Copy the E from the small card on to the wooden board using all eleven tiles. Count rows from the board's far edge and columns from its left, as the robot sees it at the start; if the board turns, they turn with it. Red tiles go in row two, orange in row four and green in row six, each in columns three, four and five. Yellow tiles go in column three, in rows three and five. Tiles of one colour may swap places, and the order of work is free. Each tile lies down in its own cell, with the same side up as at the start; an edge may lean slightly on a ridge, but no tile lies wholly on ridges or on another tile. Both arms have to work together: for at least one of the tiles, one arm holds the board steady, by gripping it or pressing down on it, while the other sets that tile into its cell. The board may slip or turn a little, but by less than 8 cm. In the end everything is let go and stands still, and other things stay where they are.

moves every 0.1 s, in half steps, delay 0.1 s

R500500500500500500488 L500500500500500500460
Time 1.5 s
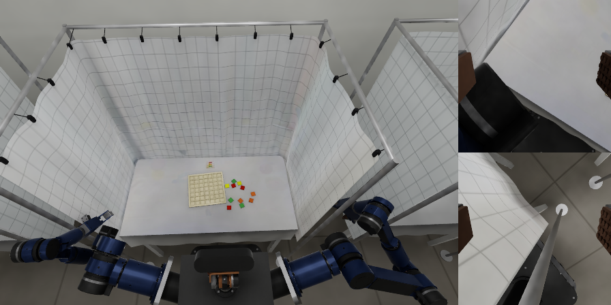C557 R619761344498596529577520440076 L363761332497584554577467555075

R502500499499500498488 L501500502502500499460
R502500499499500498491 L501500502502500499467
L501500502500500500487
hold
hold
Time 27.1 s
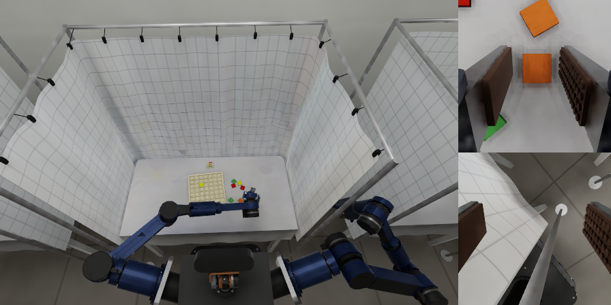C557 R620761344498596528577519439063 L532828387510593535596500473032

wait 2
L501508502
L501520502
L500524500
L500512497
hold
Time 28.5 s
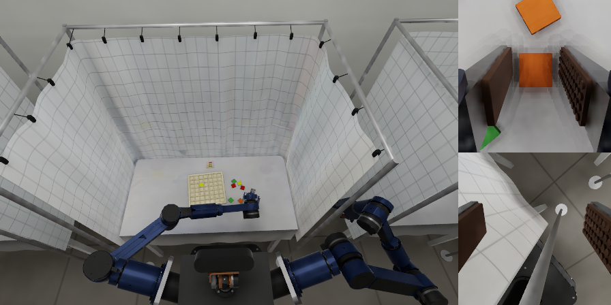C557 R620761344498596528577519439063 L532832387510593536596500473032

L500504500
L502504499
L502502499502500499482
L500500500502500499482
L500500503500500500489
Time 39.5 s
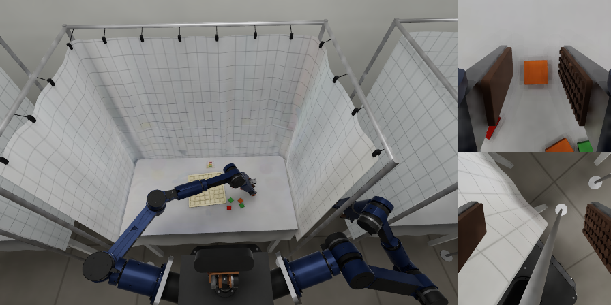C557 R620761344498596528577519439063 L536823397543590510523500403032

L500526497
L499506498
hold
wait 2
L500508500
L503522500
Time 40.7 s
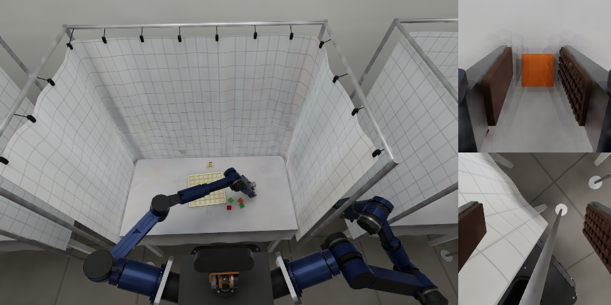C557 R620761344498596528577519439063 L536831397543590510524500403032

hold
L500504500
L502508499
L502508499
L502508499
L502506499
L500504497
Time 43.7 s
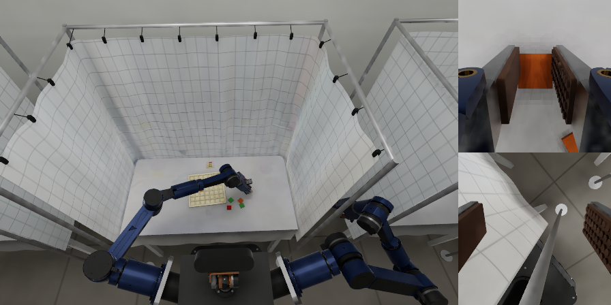C557 R620761344498596528577519439063 L528826400543590510522500402022

L373502534499506498490
L361502529499506498490
L356502520500504500490
L358498510500504500490
L377498492
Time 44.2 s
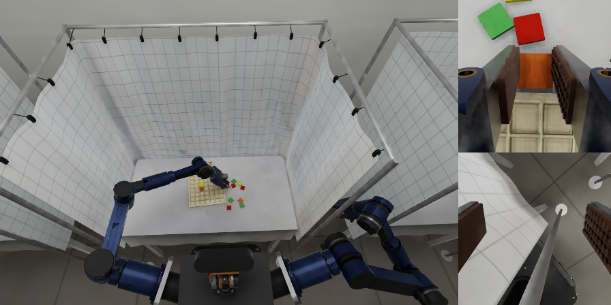C557 R620761344498596528577519439063 L494826407544590507516500401022

L393498489500502500490
L420500488
L452500495500500500490
L480500498
L496500501
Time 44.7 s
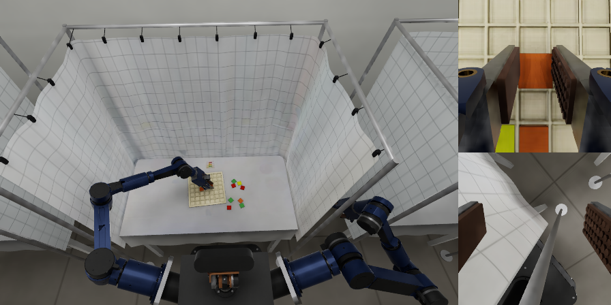C557 R620761344498596528577519439063 L473826404544590506514499401022

hold
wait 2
L500506500
L501520504
L503524503
L501512502
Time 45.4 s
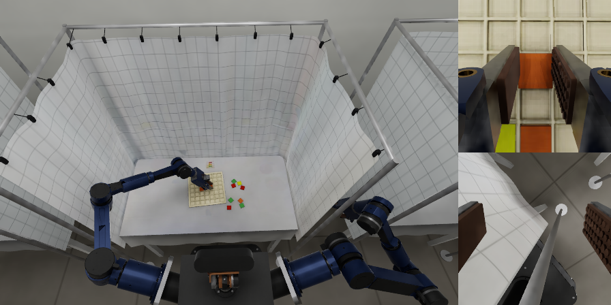C557 R620761344498596528577519439063 L472829405544590506514499401022

hold
hold
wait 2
L500504500
L502508499
L502508499
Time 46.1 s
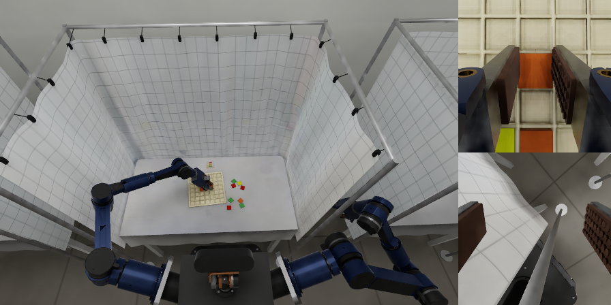C557 R620761344498596528577519439063 L473830405544590506514499401022

L503506500
L503504500
L500504500
L500502500501500502514
L500500500501500502512
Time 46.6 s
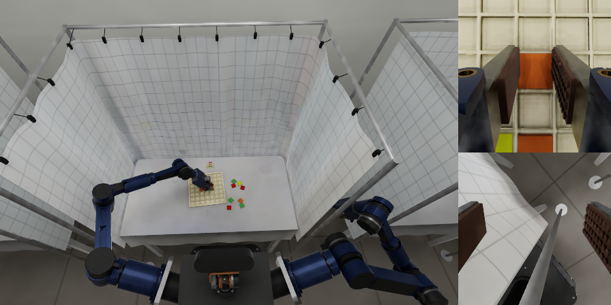C557 R620761344498596528577519439063 L473831405544590506514500401023

L500500500500500500509
hold
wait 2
L500494500
L500490500
L500484500
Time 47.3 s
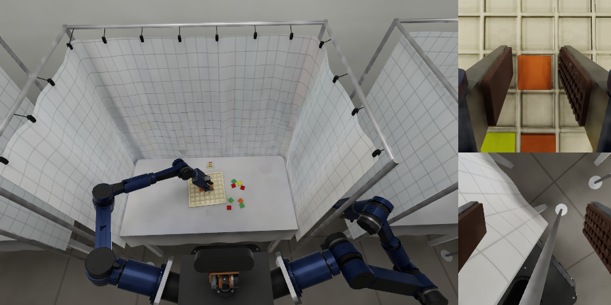C557 R620761344498596528577519439063 L473831405544590506514500401032

L500480500
L498476501
L500472503
L501484502
L500496500
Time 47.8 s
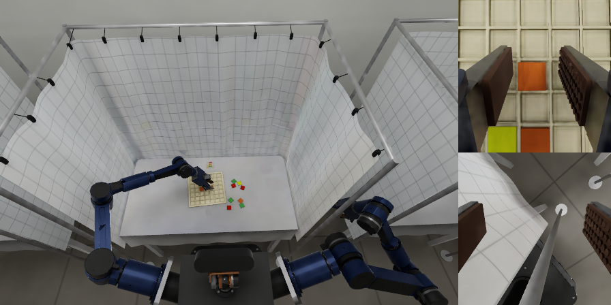C557 R620761344498596528577519439063 L474825405544590506513500401032

hold
hold
hold
L502502506503500503500
L509506514505502509500
L509506514506502511500
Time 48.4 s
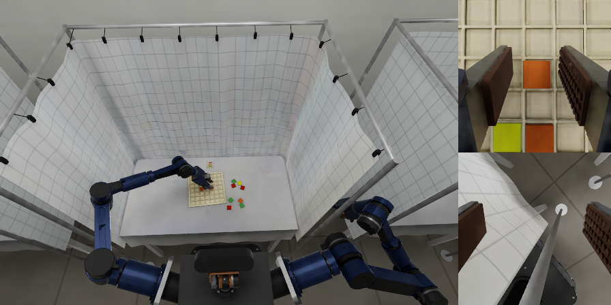C557 R620761344498596528577519439063 L473825406542591507514501401032

L507502505
hold
hold
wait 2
L497510497497500500500
L493526488494500502500
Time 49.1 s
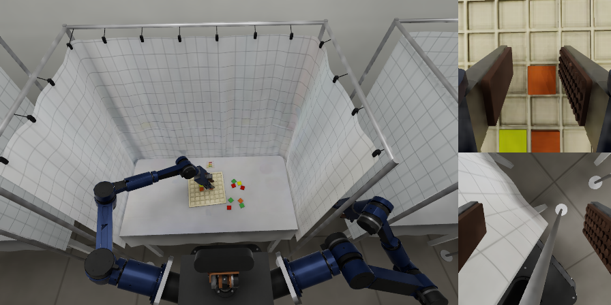C557 R620761344498596528577519439063 L474826407539592508513504401032

L493528485493500504500
L498514491
hold
hold
hold
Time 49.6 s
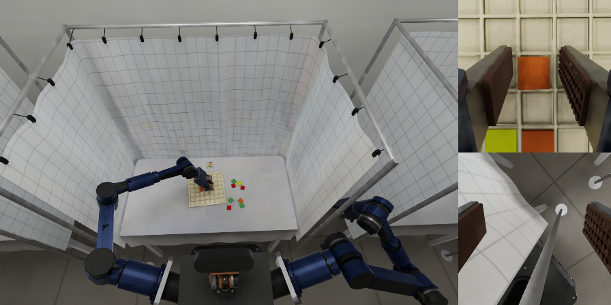C557 R620761344498596528577519439063 L473830405537593505513500401032

hold
L500502500
L500506500
L499506498
L499506498
L500504500
L500502500498498501500
L501502494497498500500
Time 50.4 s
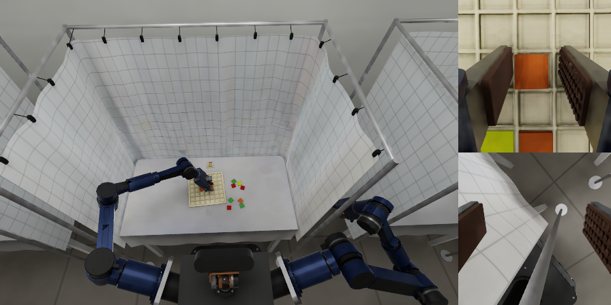C557 R620761344498596528577519439063 L473832405537593505513500401032

L502500493496500498500
L501500494
L501500494499502498500
hold
hold
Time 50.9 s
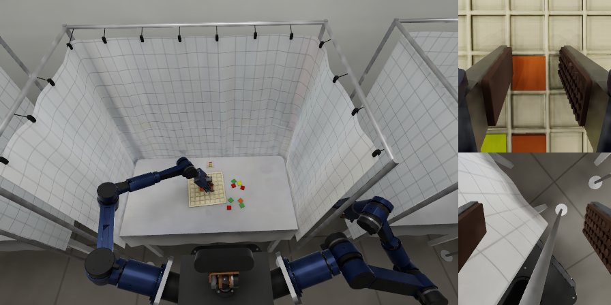C557 R620761344498596528577519439063 L474832404538592503513498401032

L500494500
L500490500
L501482504
L499476508503498500500
L500474510504498502500
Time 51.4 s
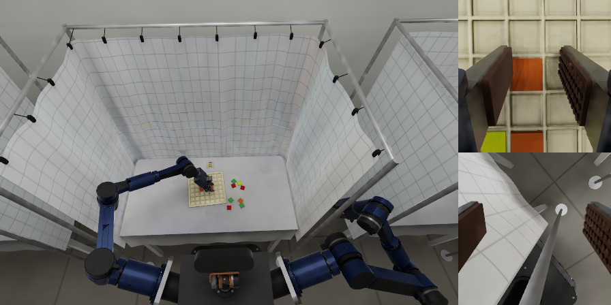C557 R620761344498596528577519439063 L474829404538592503513497401032

L499482506
L500492503
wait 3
L503500497
L509502495500496503500
L517504489498492504500
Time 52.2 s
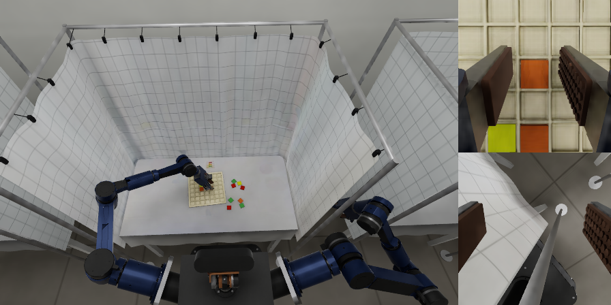C557 R620761344498596528577519439063 L473826405537593505515499401032

L524504483497488505500
L530506480495486507500
L535506476495484507500
L541506471495480507500
L544506472496480508500
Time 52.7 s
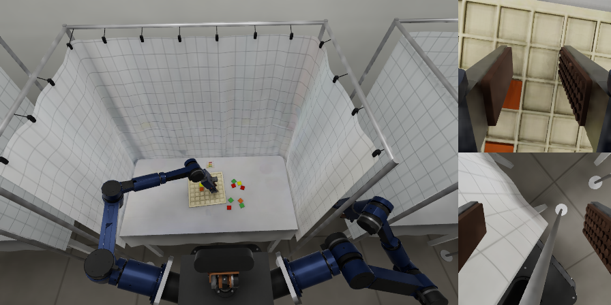C557 R620761344498596528577519439063 L481827400531595506529496405032

L546506470498478507500
L546504470499476506500
L542502473501478507500
L544500469499478506500
L543500470501478504500
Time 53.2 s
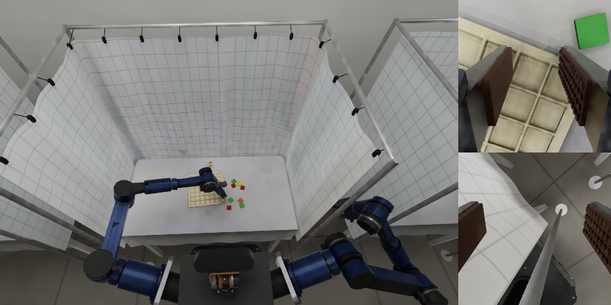C557 R620761344498596528577519439063 L492829392522597510551497414032

L537500475503480503500
L533498478503484500500
L527498483503488500500
L518498488501490502500
L512498493
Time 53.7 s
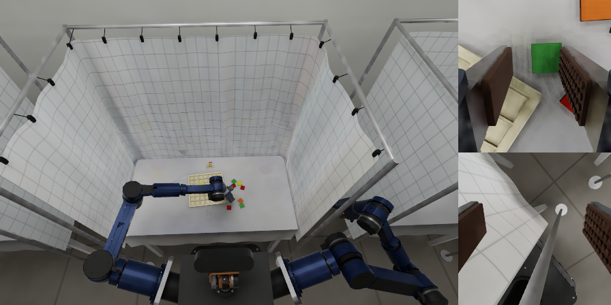C557 R620761344498596528577519439063 L500828387518597515565500424032

L506500498
hold
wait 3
L501506502502498499500
L505520503
L506524501499498498500
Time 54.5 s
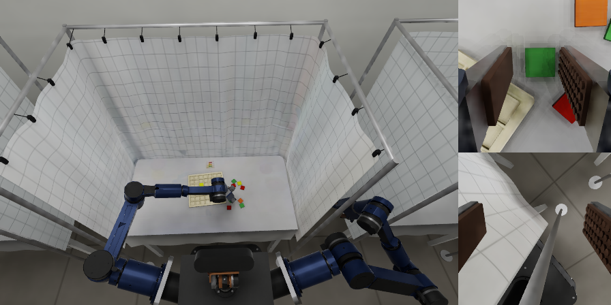C557 R620761344498596528577519439063 L502829387518597516566500425032

L504512499
hold
hold
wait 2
L500504500
L502508499
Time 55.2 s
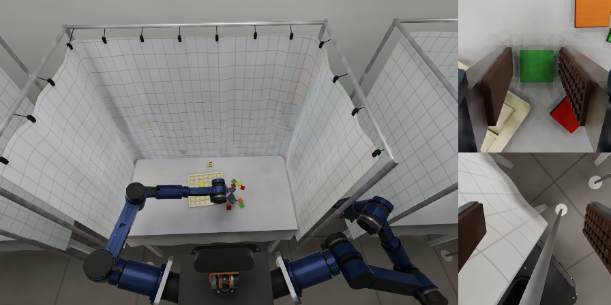C557 R620761344498596528577519439063 L502832387518597516567499426032

L502510499
L502508499
L500504500
L500504500
L500502500500500500482
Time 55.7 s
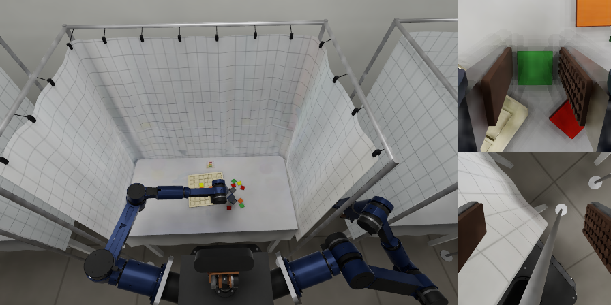C557 R620761344498596528577519439063 L503833386519597516567499426032

L500500500500500500482
L501500502500500500488
L500500500500500500493
L502500499500500500493
L500500500500500500493
L500496500
L500490500
L499482498
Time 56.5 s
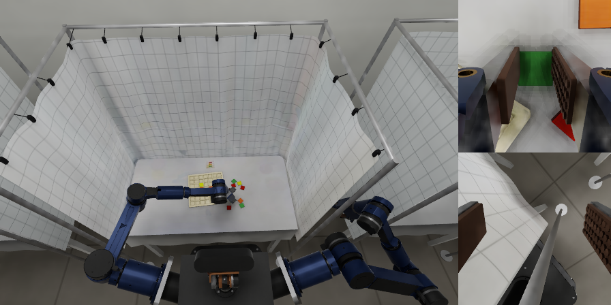C557 R620761344498596528577519439063 L503833387518597516567500426022

L500476500
L500472503
L501472502
L500480500
L498492501
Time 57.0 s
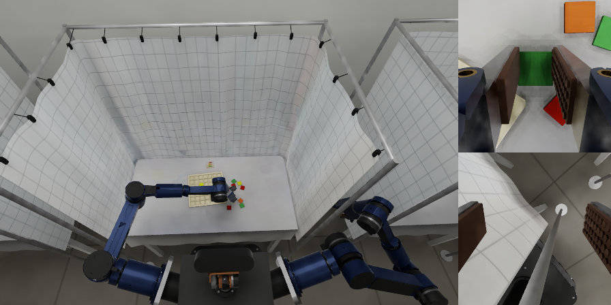C557 R620761344498596528577519439063 L503827386519597516567499425022

hold
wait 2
L496500501500498500490
L486502501498490501490
L470504504497480503490
L455504506498474501490
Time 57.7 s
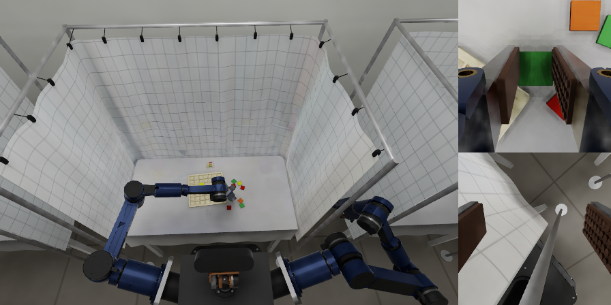C557 R620761344498596528577519439063 L501826387517597516571499430022

L444504507498468501490
L434504508497462503490
L430502509500458503490
L425502507500456503490
L423502507501454502490
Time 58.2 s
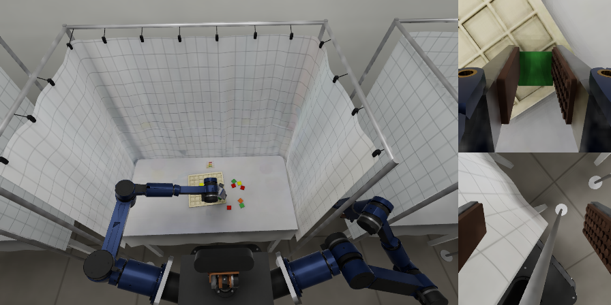C557 R620761344498596528577519439063 L484827388509598519591500459022

L424500505503454500490
L428500500503458500490
L432498502503462500490
L442498501503466500490
L452498501503470500490
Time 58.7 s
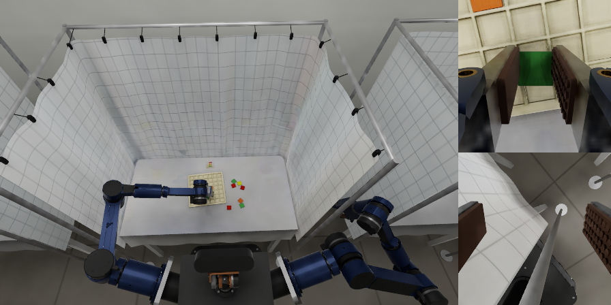C557 R620761344498596528577519439063 L465827389499597523600501499022

L466498499502480499490
L482498500502490499490
L492500499
hold
hold
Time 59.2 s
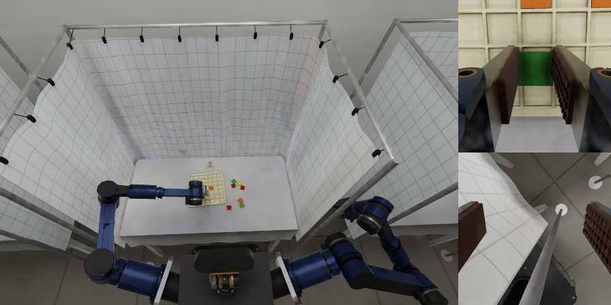C557 R620761344498596528577519439063 L459827389497597524599500513022

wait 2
L501508502
L501520504499498498490
L503524503
L501512502
hold
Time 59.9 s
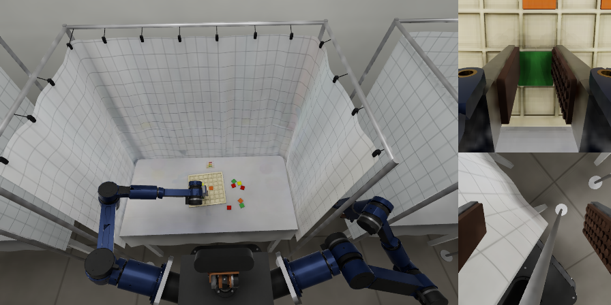C557 R620761344498596528577519439063 L458830390497597524599500514022

hold
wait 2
L500504500
L503506500
L504506499
L503506500
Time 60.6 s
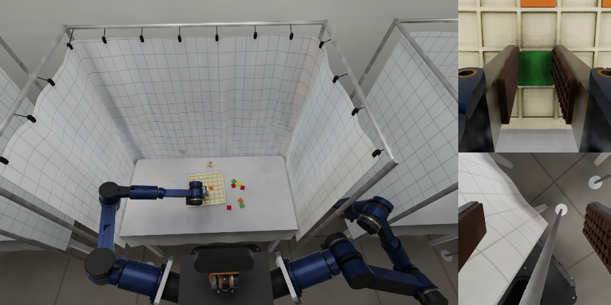C557 R620761344498596528577519439063 L458831390497597524599500514022

L503506500
L503504500
L500500500500500500514
L500500500500500500512
L500500500500500500509
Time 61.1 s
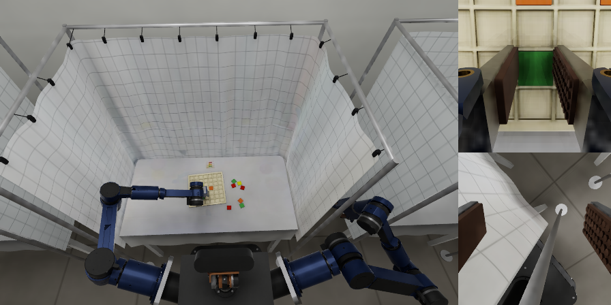C557 R620761344498596528577519439063 L459832390497597524599500514027

hold
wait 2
L500496500
L500490500
L500484500
L500480500
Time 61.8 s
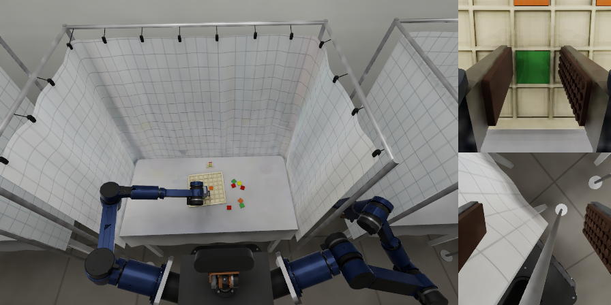C557 R619761344498596528577519439063 L459831390497597524599500514032

L500476503
L500472503
L500484500
hold
hold
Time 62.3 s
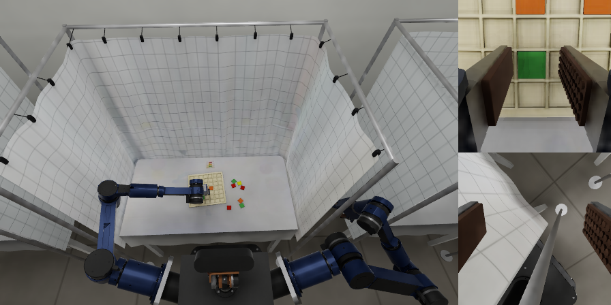C557 R619761344498596528577519439063 L460825390497597524599500514032

hold
L519500498500502500500
L564504486500508500500
L614508471500514500500
L644510452500520500500
L647510436501520502500
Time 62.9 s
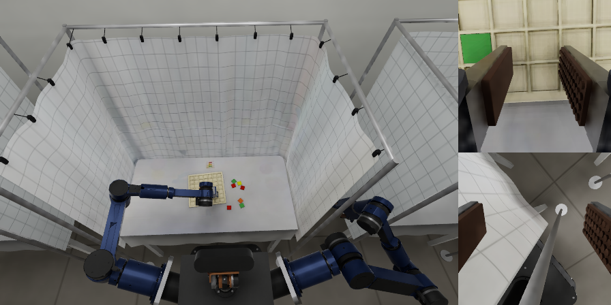C557 R619761344498596528577519439063 L476827386499597524600500507032

L624508434501516502500
L582508448500512500500
L533504478
L506500495
hold
